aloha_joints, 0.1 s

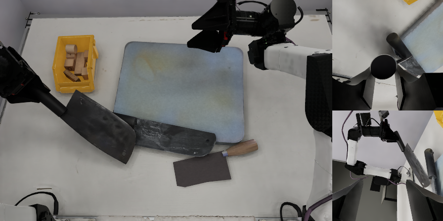R joints 10 132 86 68 -78 107, 434 -46 256, 0 100 9, 16 9 -98, 71. L joints 14 90 85 -69 12 -28, 307 331 205, 29 -13 -95, 65 -70 29, 33. Camera 1 8 736, 43 3 -90, 1 -100 -3
[0.238, 1.563, 1.487, -1.206, 0.208, -0.485, 0.35, 0.170, 2.300, 1.506, 1.195, -1.355, 1.863, 0.77]

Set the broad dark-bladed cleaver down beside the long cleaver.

[0.265, 1.547, 1.409, -1.189, 0.059, -0.410, 0.00, 0.170, 2.300, 1.506, 1.195, -1.355, 1.863, 0.78]
